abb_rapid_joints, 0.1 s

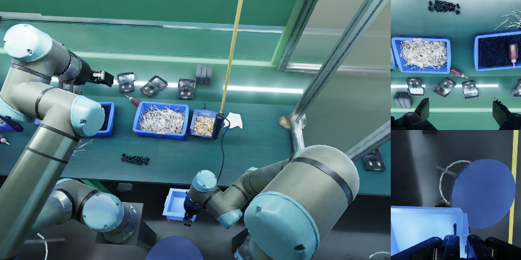R joints 135 -81 155 -164 -72 -36, 39 41 -34, -24 22 -95, -96 11 26, 7. L joints 71 -127 113 -104 -83 -14, 372 354 422, 48 -2 -88, 3 100 -1, 87. Camera -140 8 1002, 51 1 -86, 5 -100 1
T_ROB_R: MoveAbsJ [134.6,-81.1,154.8,-163.6,-71.8,-36.4], vmax, fine, tool0;
T_ROB_R: g_MoveTo 7.2;
T_ROB_L: MoveAbsJ [71.3,-127.0,112.9,-104.1,-83.1,-14.4], vmax, fine, tool0;
T_ROB_L: g_MoveTo 87.0;

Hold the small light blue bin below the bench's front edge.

T_ROB_R: MoveAbsJ [142.3,-70.8,147.0,-175.7,-77.0,-32.3], vmax, fine, tool0;
T_ROB_R: g_MoveTo 0.0;
